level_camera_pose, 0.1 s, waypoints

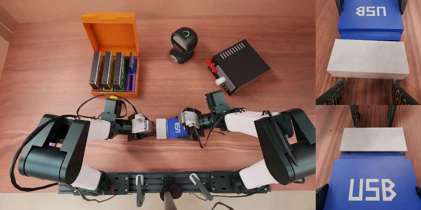R 75 761 153, -81 58 -7, -6 3 100, 82. L -43 770 148, 84 54 3, 4 -1 -100, 50. Camera 787, -2 95 31, 100 2 0
R519690288419558493494503600082 L489692287584554503504499400050

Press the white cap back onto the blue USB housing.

R519691288419558494494501600041 L490692288584554504505499400050
